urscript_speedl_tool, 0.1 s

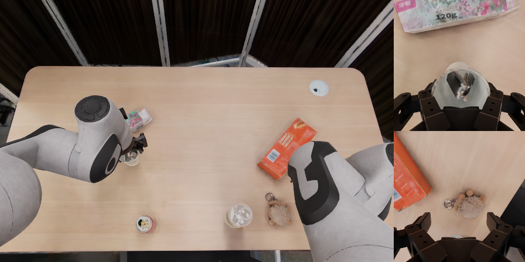R 317 755 99, -17 98 -6, 35 0 -94, 85. L -204 792 233, 0 100 0, 91 0 42, 61. Camera 890, 1 93 37, 100 -2 0

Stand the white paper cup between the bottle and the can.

speedl(in_tool([0.000, 0.000, 0.000, 0.00, 0.00, 0.00]), a=5) # right
rq_move(1) # right
speedl(in_tool([0.000, 0.000, 0.000, 0.00, 0.00, 0.00]), a=5) # left
rq_move(70) # left
